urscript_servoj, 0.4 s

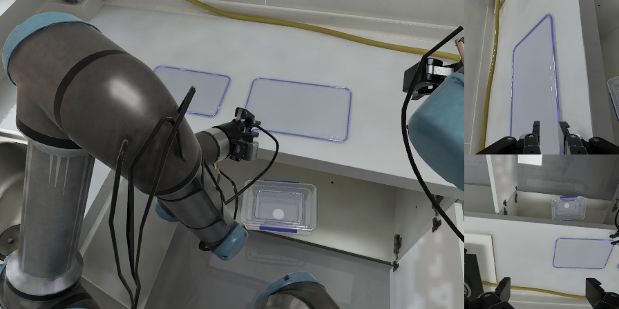R joints 44 -128 111 -95 -69 -41, 374 -280 418, 50 -1 -87, 2 100 0, 88. L joints 55 -55 137 -227 -84 -105, 566 25 56, 73 -37 -57, -58 9 -81, 26. Camera -14 -72 813, 54 15 -83, 17 -98 -7
servoj([0.7630, -2.2298, 1.9369, -1.6647, -1.2072, -0.7111]) # right
rq_move(0) # right
servoj([0.9632, -0.9612, 2.3863, -3.9555, -1.4615, -1.8302]) # left
rq_move(180) # left

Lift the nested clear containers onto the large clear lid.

servoj([0.9404, -1.3633, 2.4976, -3.5329, -1.4867, -1.8991]) # left
